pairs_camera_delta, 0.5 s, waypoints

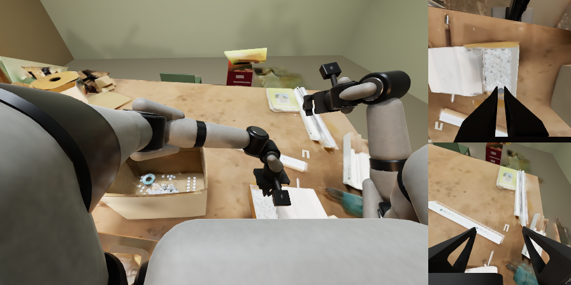R 366 -133 569, 12 -9 99, 98 -16 -14, 89. L 185 180 572, 0 82 57, -100 2 -2, 11. Base. Camera 659, 0 -70 -72

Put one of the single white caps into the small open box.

R: position x=+0 y=+0 z=+0 rotation rx=+0.1 ry=-0.1 rz=+0.0 | L: position x=+5 y=+8 z=+11 rotation rx=+0.0 ry=+0.1 rz=+0.0 grip=-6 | base forward=+0 left=+0 turn_left=+0.0
